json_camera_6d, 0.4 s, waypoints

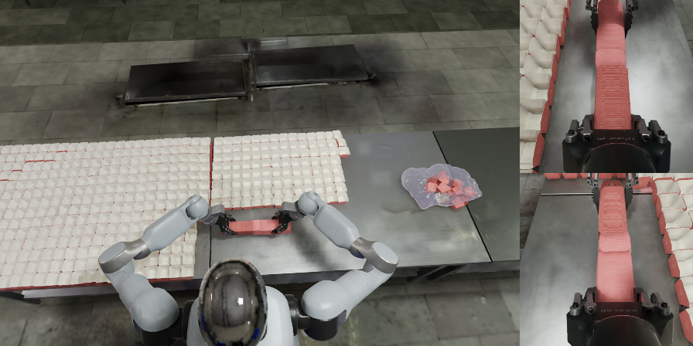R 56 265 1467, -53 46 71, -5 -85 52, 54. L -114 273 1463, 53 42 74, 5 85 -52, 54. Camera 1451, 0 -52 -86
{"right": {"position": [0.056, 0.265, 1.467], "rotation": [-0.847, -0.240, -0.474, -0.047, -0.854, 0.518], "gripper": 0.054}, "left": {"position": [-0.114, 0.273, 1.463], "rotation": [0.848, -0.315, -0.425, 0.053, 0.851, -0.523], "gripper": 0.054}}

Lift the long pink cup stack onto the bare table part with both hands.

{"right": {"position": [0.054, 0.278, 1.482], "rotation": [-0.847, -0.237, -0.475, -0.050, -0.855, 0.517], "gripper": 0.044}, "left": {"position": [-0.112, 0.285, 1.478], "rotation": [0.849, -0.304, -0.432, 0.043, 0.854, -0.518], "gripper": 0.043}}
